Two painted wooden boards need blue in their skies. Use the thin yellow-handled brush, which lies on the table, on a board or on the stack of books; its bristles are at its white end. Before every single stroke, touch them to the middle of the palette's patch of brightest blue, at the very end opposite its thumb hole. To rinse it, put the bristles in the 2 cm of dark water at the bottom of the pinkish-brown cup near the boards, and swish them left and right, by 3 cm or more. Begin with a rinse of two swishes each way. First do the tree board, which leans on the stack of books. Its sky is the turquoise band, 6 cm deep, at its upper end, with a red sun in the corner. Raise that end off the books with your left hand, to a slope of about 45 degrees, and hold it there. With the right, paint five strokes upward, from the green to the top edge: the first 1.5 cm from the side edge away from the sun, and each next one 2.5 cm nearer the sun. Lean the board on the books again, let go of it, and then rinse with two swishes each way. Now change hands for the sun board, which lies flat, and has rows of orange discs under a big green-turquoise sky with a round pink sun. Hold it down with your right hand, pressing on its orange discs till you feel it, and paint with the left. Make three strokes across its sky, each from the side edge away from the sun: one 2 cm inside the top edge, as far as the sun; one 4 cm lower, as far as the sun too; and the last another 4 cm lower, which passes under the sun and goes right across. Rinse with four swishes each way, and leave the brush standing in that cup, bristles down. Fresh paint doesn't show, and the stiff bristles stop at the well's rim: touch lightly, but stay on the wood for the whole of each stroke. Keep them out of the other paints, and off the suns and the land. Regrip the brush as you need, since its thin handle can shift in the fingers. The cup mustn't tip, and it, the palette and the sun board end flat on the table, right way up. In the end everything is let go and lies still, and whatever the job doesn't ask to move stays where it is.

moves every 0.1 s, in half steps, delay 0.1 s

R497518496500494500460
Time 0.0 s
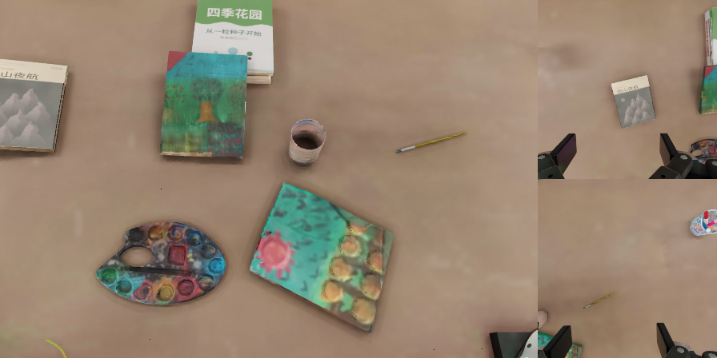C564 R631557391503600502600497491088e633515275 L382560394501600497599499488088e373515280

R496534491499490502460
R490582479497470505460
R482622469498454508460
R477656452498432513461
R476674441500418518470
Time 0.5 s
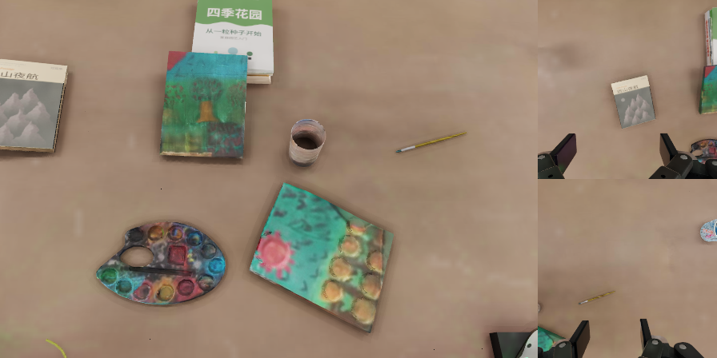C564 R630568391501600499600499506052e634515274 L382560394501600497599499488088e373515280

R475672434501410521479
R479664431504406522489
R482652435508406524500
R482642439510404525500
R480638443512404524500
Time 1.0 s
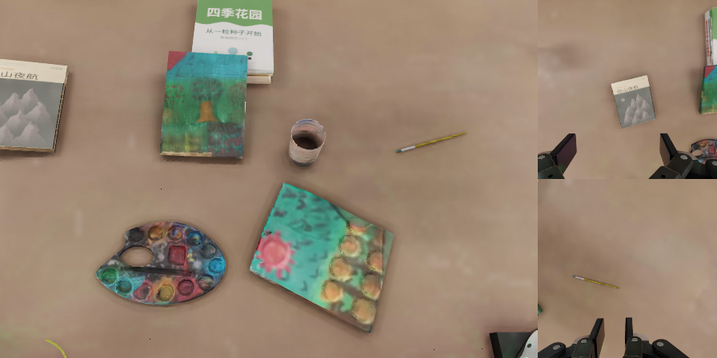C564 R625601383491599494579511560027e634514270 L382560394501600497599499488088e373515280

R478636446514406525500
R474638449518406527500
R474642453520406528500
R474654458520406526500
R473662460522408527500
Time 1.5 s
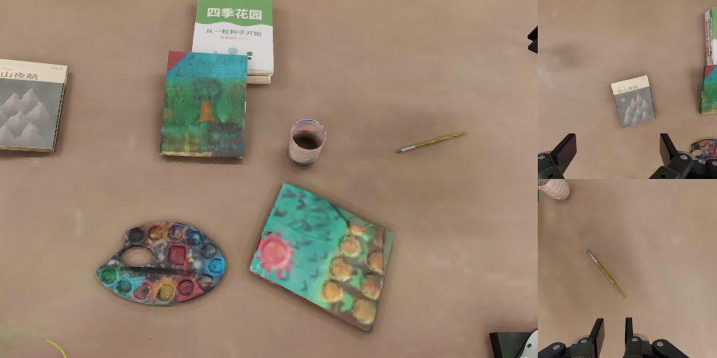C564 R621629374478597491527515595027e634514271 L382560394501600497599499488088e373515280

R472670461523414525500
R472674463521422524500
R475654469518442518500
R473634478514458512500
R477592488512476508500
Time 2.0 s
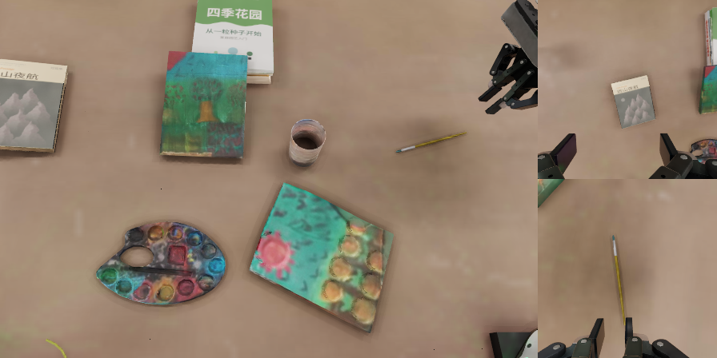C564 R617660365469594488477505597027e633518284 L382560394501600497599499488088e373515280

R479560496509488505500
R487528503508494502500
R493508505506498501500
R495498506506498501500
R495494506
